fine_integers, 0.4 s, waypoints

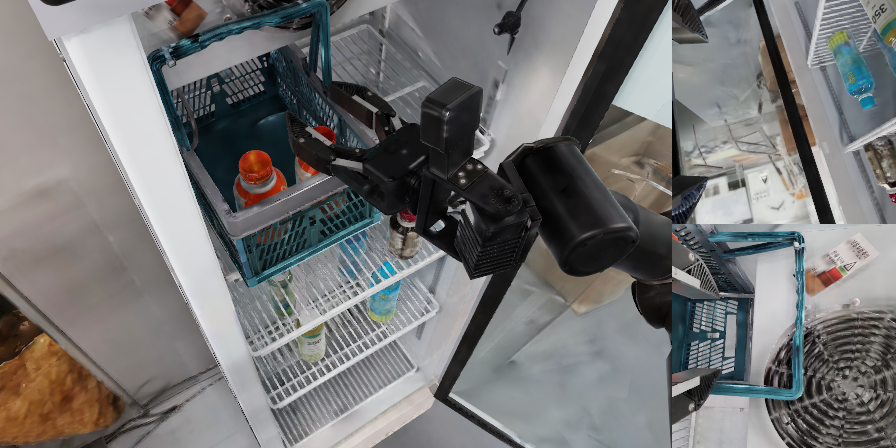R 563 -145 735, 98 21 -6, 21 -98 -1, 63. L 284 -34 230, 17 -94 -29, -26 -33 91, 106. Camera 162 74 1177, 47 -29 -83, -53 -85 0
56293,-14518,73458,-21720,-2171,-20410,6260,28448,-3438,22979,18768,-1379,3434,10600

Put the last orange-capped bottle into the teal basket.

54687,-14858,75410,-21642,-2237,-20532,6392,28448,-3438,22979,18768,-1379,3434,10600
